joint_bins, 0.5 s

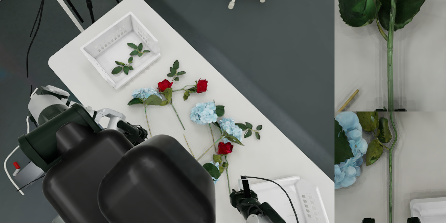R joints -4 -82 27 -108 -76 36 -123, 245 -363 139, 19 24 -95, 80 -60 1, 27. L joints -1 50 -54 -109 23 29 113, 78 128 33, 13 -48 -87, -97 -25 0, 4. Camera 153 20 1056, 13 13 -98, 72 -69 0

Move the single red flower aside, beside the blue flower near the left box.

128 128 128 128 128 128 128 78 126 126 126 134 129 124 129 0
